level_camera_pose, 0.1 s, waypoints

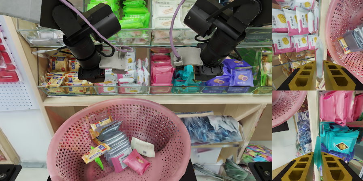R 183 262 489, -9 83 55, 2 -55 83, 12. L -117 270 499, 9 82 56, 5 56 -83, 12. Camera 416, -1 55 84, 100 1 0
R546565372491583555502445583012 L471568375509582556505556417012

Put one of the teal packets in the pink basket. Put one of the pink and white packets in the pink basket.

R521573355456579542535472589009 L470582349549580535538517409009
